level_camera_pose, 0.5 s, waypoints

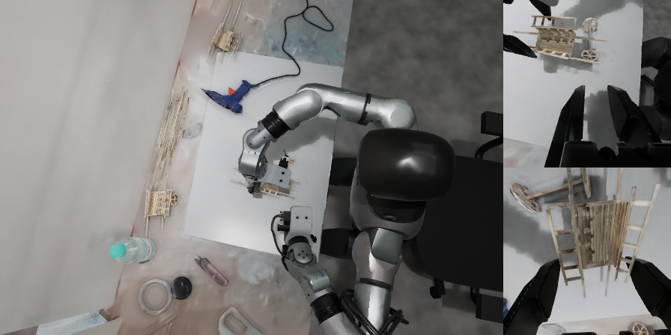R 20 909 184, 14 99 0, -30 4 -95, 70. L 111 875 79, 2 72 69, 100 1 -5, 25. Camera 978, 0 97 23, 100 0 0
R505727296514599500470504405070 L528719270502572569600501495025

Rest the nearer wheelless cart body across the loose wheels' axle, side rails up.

R506727295515599499476503403063 L528719270502572569600501496026
